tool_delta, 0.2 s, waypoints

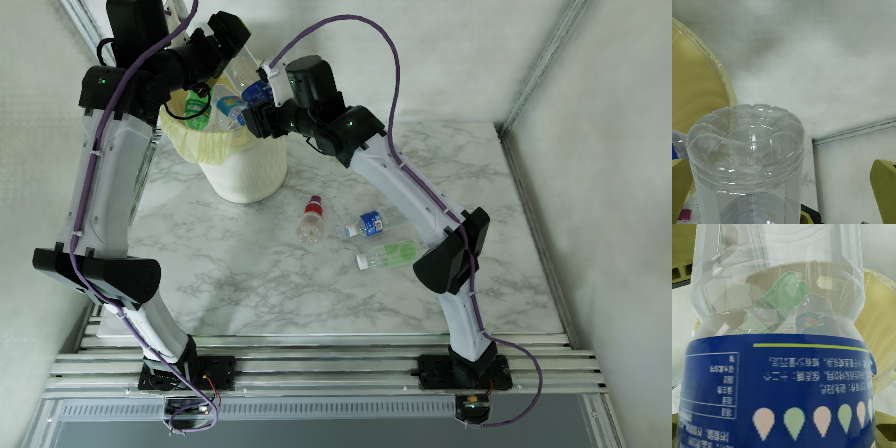R -139 486 548, -70 37 61, 69 12 72, 59. L -189 395 587, 42 35 84, 66 -75 -2, 91. Camera 851, 1 86 51, 100 -1 0

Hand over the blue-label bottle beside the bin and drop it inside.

R499497500501499499459 L496491527502500499497
